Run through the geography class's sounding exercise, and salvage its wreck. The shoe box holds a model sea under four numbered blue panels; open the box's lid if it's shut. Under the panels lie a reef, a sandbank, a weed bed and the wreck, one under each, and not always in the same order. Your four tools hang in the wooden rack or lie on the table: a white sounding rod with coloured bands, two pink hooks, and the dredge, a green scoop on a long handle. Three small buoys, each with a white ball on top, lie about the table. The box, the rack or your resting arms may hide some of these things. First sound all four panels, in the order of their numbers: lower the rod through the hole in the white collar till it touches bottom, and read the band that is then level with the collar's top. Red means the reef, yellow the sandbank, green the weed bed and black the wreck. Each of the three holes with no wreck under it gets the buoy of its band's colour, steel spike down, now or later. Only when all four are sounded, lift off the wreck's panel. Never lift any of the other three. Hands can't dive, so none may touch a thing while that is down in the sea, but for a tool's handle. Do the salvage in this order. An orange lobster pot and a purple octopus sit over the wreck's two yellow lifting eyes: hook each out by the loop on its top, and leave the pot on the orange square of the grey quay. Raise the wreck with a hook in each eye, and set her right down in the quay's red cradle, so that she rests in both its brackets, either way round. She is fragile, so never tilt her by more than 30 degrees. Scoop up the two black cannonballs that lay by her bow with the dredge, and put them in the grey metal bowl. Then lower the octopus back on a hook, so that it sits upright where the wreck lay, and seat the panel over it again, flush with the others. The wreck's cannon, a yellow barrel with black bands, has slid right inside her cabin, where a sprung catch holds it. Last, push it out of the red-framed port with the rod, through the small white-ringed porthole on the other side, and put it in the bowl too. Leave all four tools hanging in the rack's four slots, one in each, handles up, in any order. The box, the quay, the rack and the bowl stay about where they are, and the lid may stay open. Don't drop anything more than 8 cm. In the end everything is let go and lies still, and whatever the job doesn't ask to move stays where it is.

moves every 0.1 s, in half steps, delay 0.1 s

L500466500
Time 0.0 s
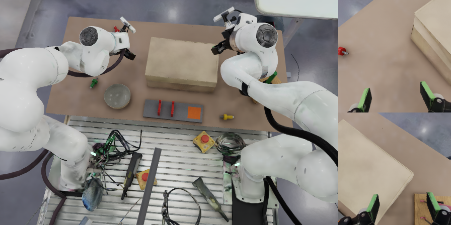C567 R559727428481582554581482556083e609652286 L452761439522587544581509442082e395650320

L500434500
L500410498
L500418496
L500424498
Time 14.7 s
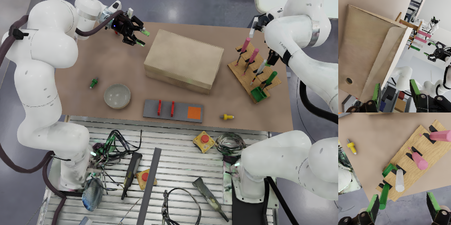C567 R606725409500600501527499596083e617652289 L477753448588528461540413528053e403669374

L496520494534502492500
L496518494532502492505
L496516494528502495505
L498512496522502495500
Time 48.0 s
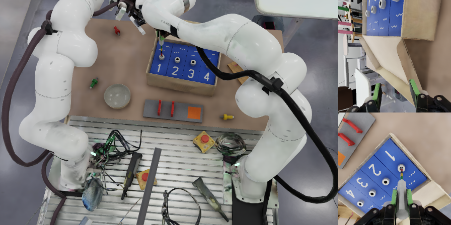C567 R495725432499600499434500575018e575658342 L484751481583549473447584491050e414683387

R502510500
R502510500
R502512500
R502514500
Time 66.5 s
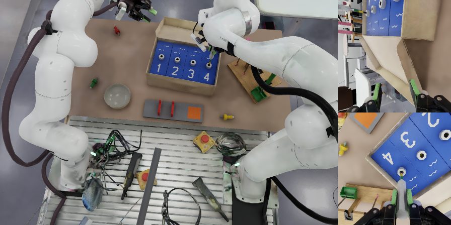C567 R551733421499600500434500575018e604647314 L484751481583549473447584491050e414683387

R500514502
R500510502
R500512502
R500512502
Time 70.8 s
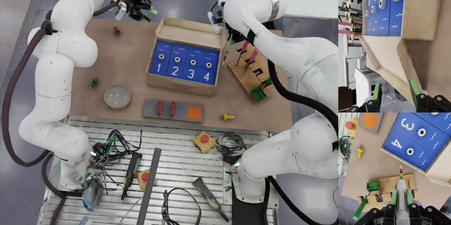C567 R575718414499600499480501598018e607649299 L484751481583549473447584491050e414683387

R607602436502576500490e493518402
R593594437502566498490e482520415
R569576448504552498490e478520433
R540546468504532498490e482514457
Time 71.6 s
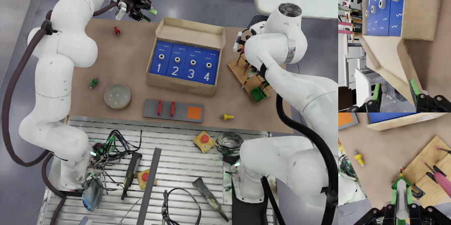C567 R593737402499600501527499596018e604652283 L484751481583549473447584491050e414683387

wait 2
R512504505
R525506513
R533506518
R529502519500498500490
R523500515
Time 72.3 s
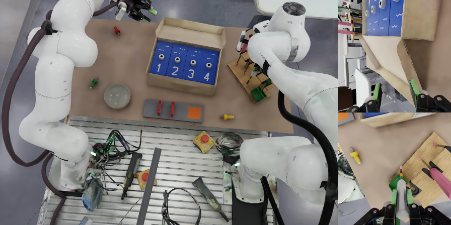C567 R598738405499600500527500596018e604651285 L484751481583549473447584491050e414683387

R523500513
R523502513
R523502513
R515502509
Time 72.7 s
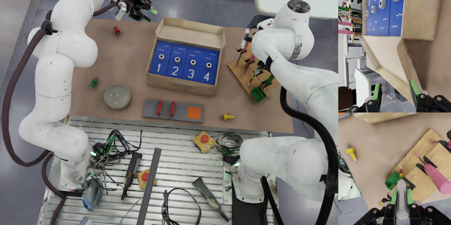C567 R602738407499600500527500596018e604651288 L484751481583549473447584491050e414683387

R514502507
R512500507
R517500509
R512500507
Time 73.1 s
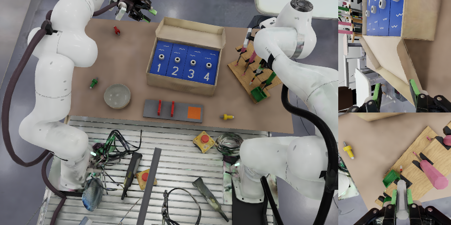C567 R604738408499600500527500596018e604650289 L484751481583549473447584491050e414683387

R508506504
R504508502
R504512502
R504512502
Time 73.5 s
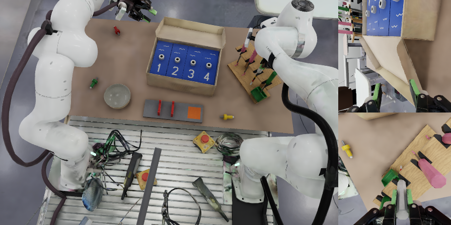C567 R605739408499600500527500596018e604650290 L484751481583549473447584491050e414683387

R504506502
R504502502
hold
hold
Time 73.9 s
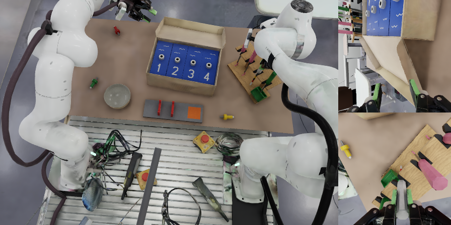C567 R605740409499600500527500596018e604650290 L484751481583549473447584491050e414683387

hold
hold
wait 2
R500500500500500500522
R500500500500500500522
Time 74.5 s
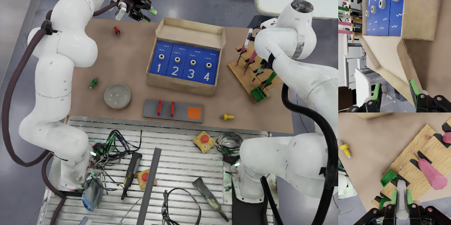C567 R605740409499600500527500596018e604650290 L484751481583549473447584491050e414683387

R500500500500500500522
R500500500500500500513
hold
hold
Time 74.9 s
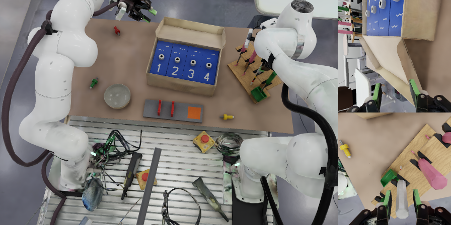C567 R605740409499600500527500596041e604650290 L484751481583549473447584491050e414683387

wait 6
R500478500
R500456500
R500440496
R500444496
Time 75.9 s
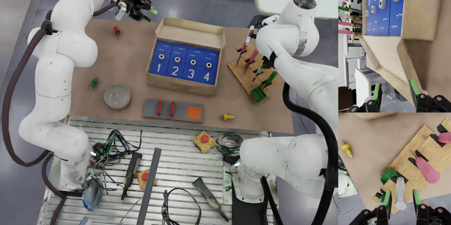C567 R606733409499600501527499596041e604650289 L484751481583549473447584491050e414683387

R498450498
R498448498
R498468496
R498488496
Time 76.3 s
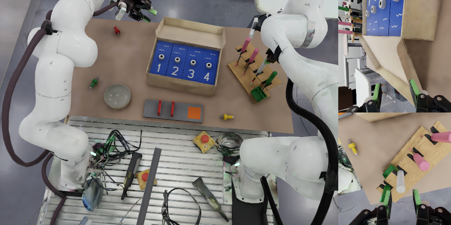C567 R606723409499600501527500596041e604651288 L484751481583549473447584491050e414683387

R498504498
hold
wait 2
L491470482
L480440463
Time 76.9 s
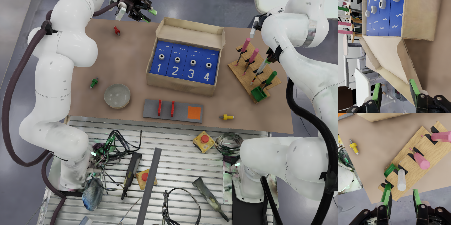C567 R606724408499600500527500596041e604651288 L484750480583549473447584492050e413680384

L471420449
L473428449
L488468471
L497496490
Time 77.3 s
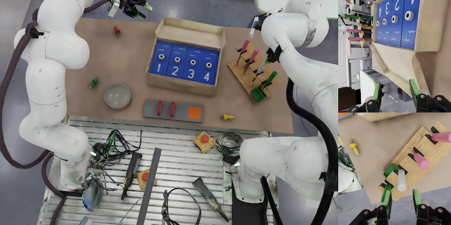C567 R605724408499600500527500596041e604651288 L479735472583549473447584492050e411672377

L500510502
L500504502
hold
hold
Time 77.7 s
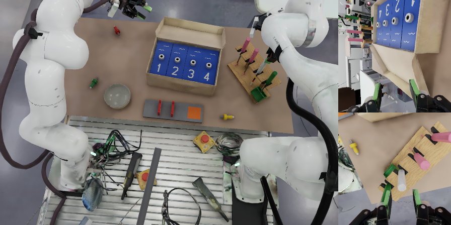C567 R605724408499600500527500596041e604651288 L479736472583549473447584492050e411671376

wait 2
L504502496502502500500e502498498
L511508487508508504500e506498496
L521518475516518507500e510494491
L528524462524526509500e513492487
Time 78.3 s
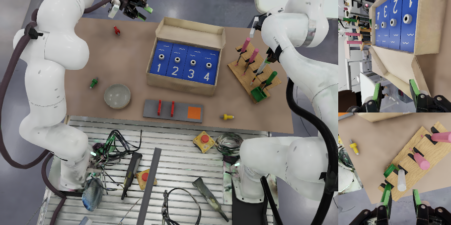C567 R605724409499600500527500596041e604651288 L481738469580553470445583500050e412671375

L534530452531536510500e517490483
L535534446537542512500e519486477
L539536442543550512500e521486475
L537536438545558512500e521484471
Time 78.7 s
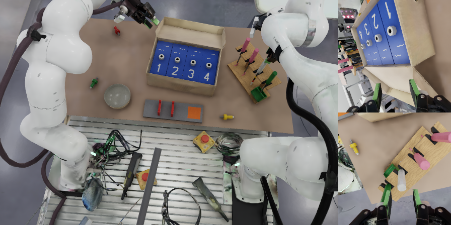C567 R605724409499600500527500596041e604651288 L489744458565567464445574539050e416669371

L535536436547566512500e520484469
L535530440549572509500e520484467
L533526442549574509500e518482463
L531520446549578509500e516482461
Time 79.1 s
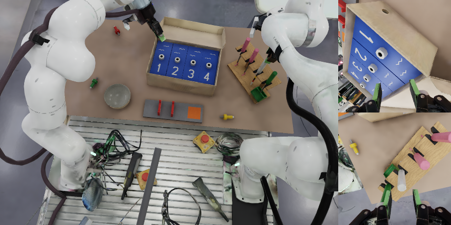C567 R605724409499600500527500596041e604651288 L496751445539584463475549584050e421666365

L531512450546582508500e514482461
L534506456542582506500e512484463
L534500462540580506500e510486465
L534496468538578508500e506486466
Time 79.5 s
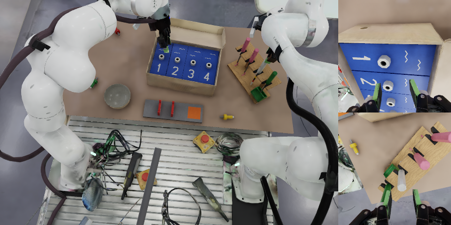C567 R605724409499600500527500596041e604651288 L504752435516596476531519593050e424662357

L532490470534572508500e504488470
L531490474528566507500e503490474
L529488478524556505500e501490476
L525488483520546505500e501492480
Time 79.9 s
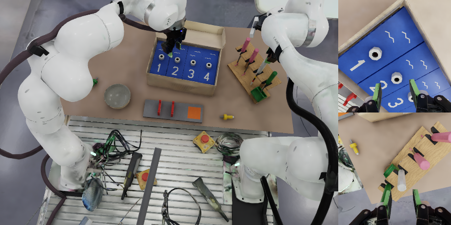C567 R605724409499600500527500596041e604651288 L512749429502600495575502567050e425660351

L519490489514534503500e499494486
L510496495508518502500e500498494
L500500502504506502500e498500500
hold
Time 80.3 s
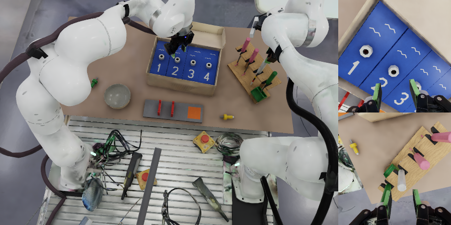C567 R605724409499600500527500596041e604651288 L514748428500600500582500557050e425659349

hold
hold
hold
L500518500
L500538500498502500500
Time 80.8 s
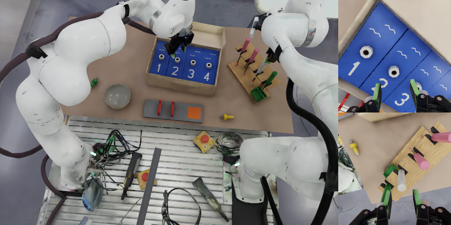C567 R605724409499600500527500596041e604651288 L513749428500600500582500557050e425660350

L502534502
L504528504
L502522502
L502530500
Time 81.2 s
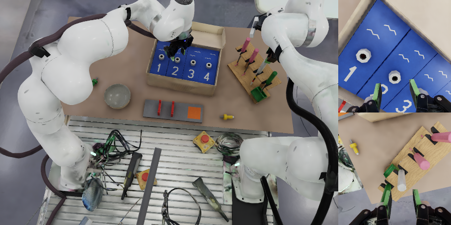C567 R605724409499600500527500596041e604651288 L513755428500600499582501557050e426660351

L502522502
L502512502
L500512500
L502518500
